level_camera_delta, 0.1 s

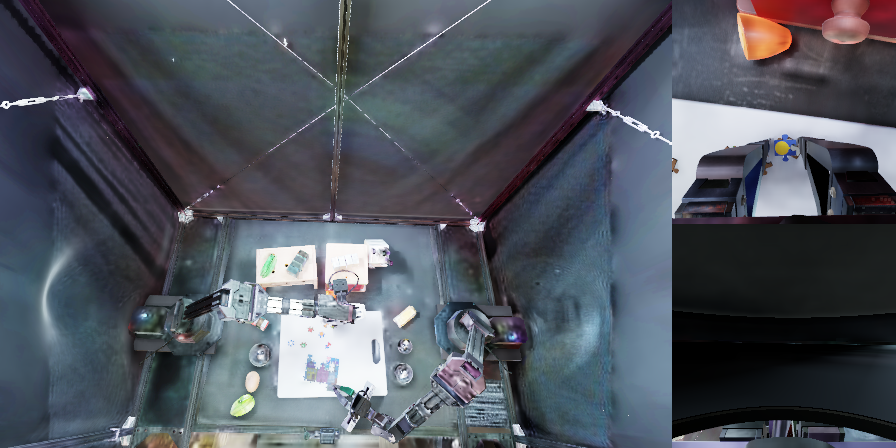R 43 1232 16, -77 34 54, -57 1 -82, 0. L 58 1230 241, -3 99 15, 99 1 15, 23. Camera 1252, 3 90 44, 100 -4 0

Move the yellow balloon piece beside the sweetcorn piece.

R502504501499501499500 L500504500500500501501
